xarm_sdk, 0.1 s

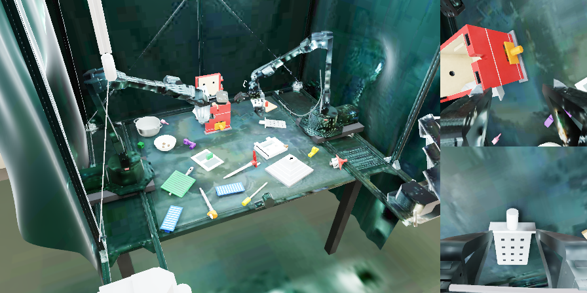R 173 -225 62, -8 -16 -98, 91 -41 0, 46. L 90 76 193, 40 -54 -74, -78 22 -59, 55. Camera -1021 484 936, 73 -30 -62, -38 -93 0
right.set_servo_cartesian([172.6, -225.3, 62.3, -179.8, 10.0, 65.5])
right.set_gripper_position(708)
left.set_servo_cartesian([90.4, 75.9, 193.2, -141.5, -19.4, -120.7])
left.set_gripper_position(850)

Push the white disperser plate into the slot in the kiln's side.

right.set_servo_cartesian([169.2, -227.2, 54.6, -178.9, 11.0, 65.2])
right.set_gripper_position(722)
left.set_servo_cartesian([90.4, 75.8, 192.9, -141.5, -19.4, -120.6])
